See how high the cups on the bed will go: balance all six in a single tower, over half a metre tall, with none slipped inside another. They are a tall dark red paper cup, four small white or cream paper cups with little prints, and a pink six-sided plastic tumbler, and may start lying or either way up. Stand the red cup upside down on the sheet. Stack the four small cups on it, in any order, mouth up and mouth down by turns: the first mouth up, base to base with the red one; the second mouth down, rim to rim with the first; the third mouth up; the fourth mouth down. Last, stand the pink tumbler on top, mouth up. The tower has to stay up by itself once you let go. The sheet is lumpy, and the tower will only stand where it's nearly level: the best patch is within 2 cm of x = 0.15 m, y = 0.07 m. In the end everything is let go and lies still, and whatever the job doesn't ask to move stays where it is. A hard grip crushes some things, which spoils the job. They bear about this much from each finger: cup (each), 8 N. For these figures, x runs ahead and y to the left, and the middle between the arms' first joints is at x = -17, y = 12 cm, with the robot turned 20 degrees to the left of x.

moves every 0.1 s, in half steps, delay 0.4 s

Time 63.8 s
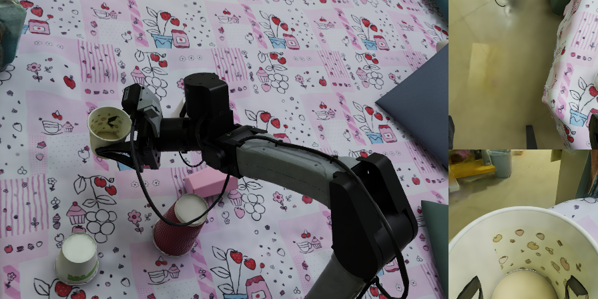C553 R505673363409541504505501600060 L456636282475589539584500554098

R577512463498518491500
R580512466498518493500
R580514468495518495500
R579516470494520499500
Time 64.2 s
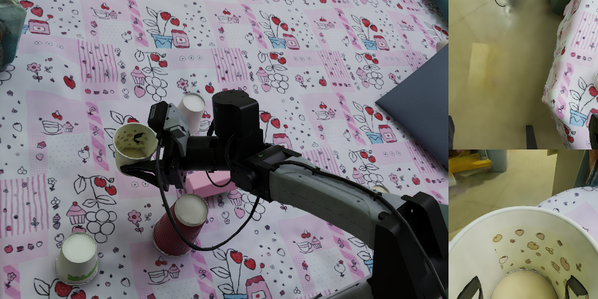C553 R516669354411544509510499600060 L456636282475589539584500554098

R574520474494520501500
R566526475489518502500
R543530484486512499500
R537538484485510501500
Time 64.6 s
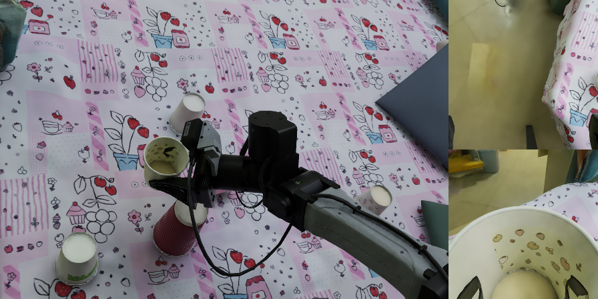C553 R528664348411542517517495598060 L456636282475589539584500554098

R534544486485510501500
R534544486485510501500
R528536488487510501500
R523534491487508501500
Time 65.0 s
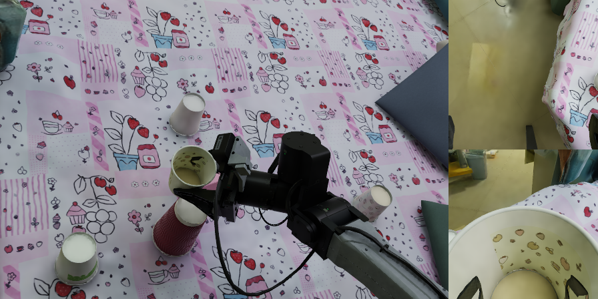C553 R537662345411538526525492597060 L456636282475589539584500554098

R518540494487506501500
R515544495488506499500
R514550495486506499500
R512548495486504499500
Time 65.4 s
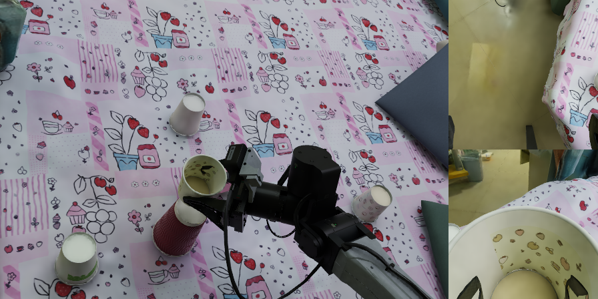C553 R541663342411536529528493596060 L456636282475589539584500554098

R509544496486504499500
R507538498484504496500
R507534498484504496500
R506532499486504497500
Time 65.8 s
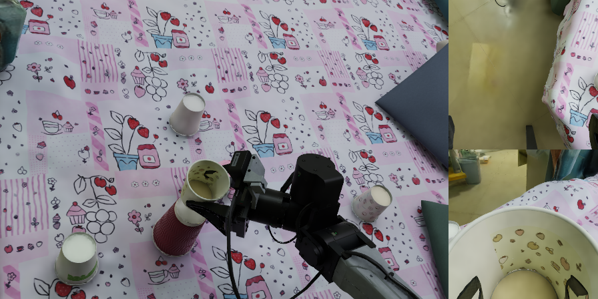C553 R543665342411534531530493595060 L456636282475589539584500554098

R506532499486504497500
R506534499486504497500
R506530499488504497500
R504522499490502498500
R502510500
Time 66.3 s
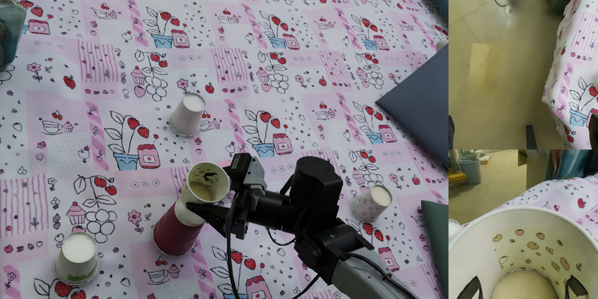C553 R543666342411534531530493595060 L456636282475589539584500554098

R500504500
hold
hold
hold
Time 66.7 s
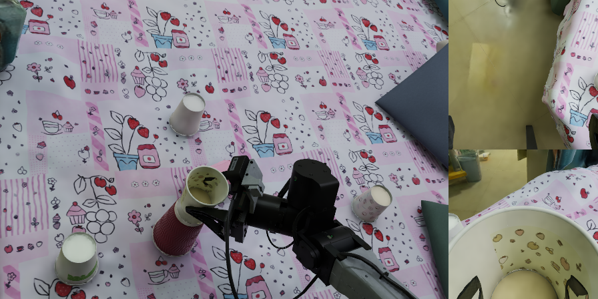C553 R544670341412536530531498595060 L456636282475589539584500554098

R500506500
R500510500
R500514500
R502512500
R502510500
R500508500
R498506500
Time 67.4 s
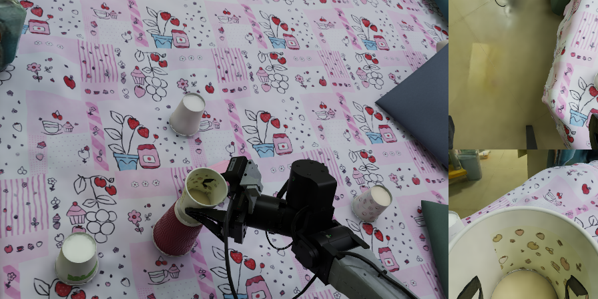C553 R544672341412538529532500595060 L456636282475589539584500554098

R498504500
R498502500
R498502501
R498502501
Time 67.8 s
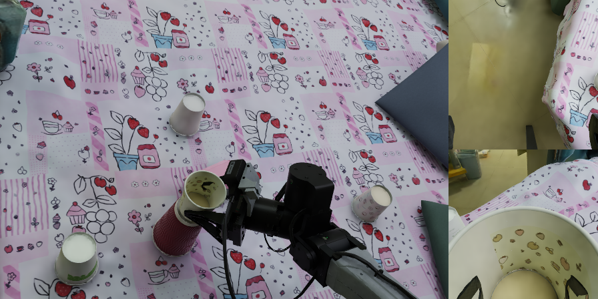C553 R544674341412538530532500595060 L456636282475589539584500554098

R498504500
hold
R500504500
R500504500
